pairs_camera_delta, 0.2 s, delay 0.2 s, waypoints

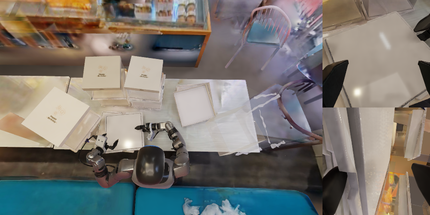R -158 153 1074, -95 18 24, -29 -31 -90, 75. L -305 184 942, 35 -50 79, 91 36 -18, 82. Camera 1150, 1 -35 -94

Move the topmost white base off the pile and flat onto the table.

R: position x=-2 y=+0 z=-1 rotation rx=-0.6 ry=-5.8 rz=+2.3 grip=-35
